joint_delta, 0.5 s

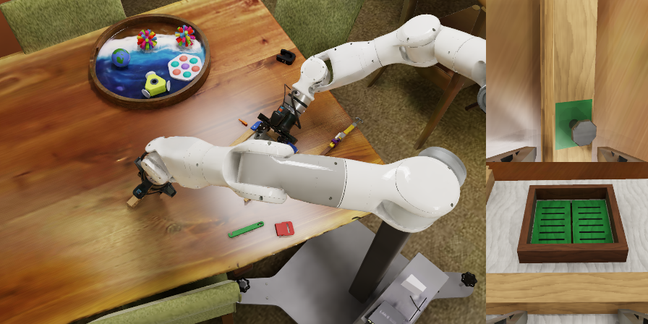R joints -23 -70 -16 -56 58 -10 42, 454 129 18, -2 85 -53, 100 3 0, 43. L joints -7 -53 66 -46 128 6 29, 607 442 27, 40 5 -91, 91 11 41, 29. Camera -33 693 1204, 36 -36 -86, -71 -70 0

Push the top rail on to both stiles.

R500500500500500500500501 L521491494526494507503499
